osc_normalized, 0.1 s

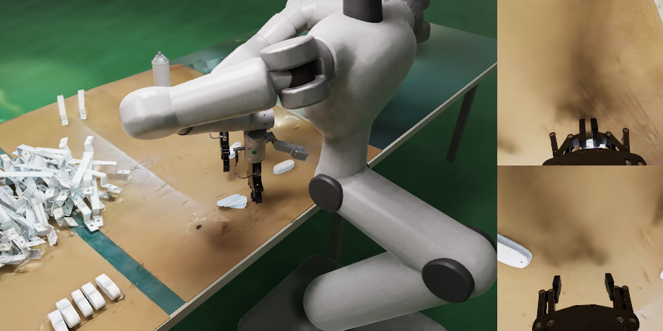R 358 78 47, 0 -1 -100, -78 62 0, 61. L 202 115 16, 0 0 -100, -84 54 0, 8. Camera -499 892 876, 55 -59 -58, -73 -68 0

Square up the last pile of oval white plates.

[0.003, 0.005, -0.007, 0.000, 0.000, 0.000, -0.75, 0.003, 0.000, -0.010, 0.000, 0.000, 0.000, 0.81]
